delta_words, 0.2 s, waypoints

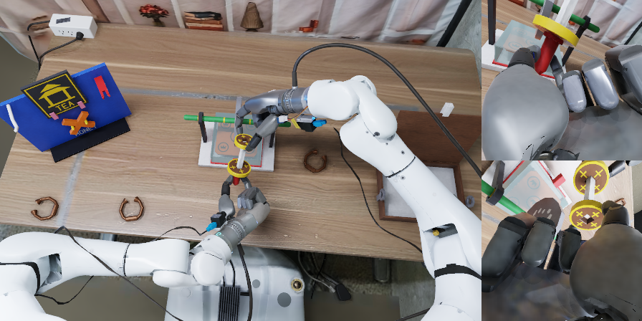R 16 799 391, -24 87 -44, 30 -36 -88, 45, tips -65 -137 233, -64 -196 232, -28 -136 138, -7 -141 132, 7 -153 121. L -11 912 339, -19 -7 98, 94 28 21, 15, tips -61 155 218, -62 180 219, -32 148 126, -15 158 120, 5 161 111. Camera 1036, 0 92 39, 100 0 0

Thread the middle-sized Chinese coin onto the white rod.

R left 1 down 12 near 6 tipaway 0 close 45 L left 1 down 1 tipaway 0 close 15t500500500i500500500
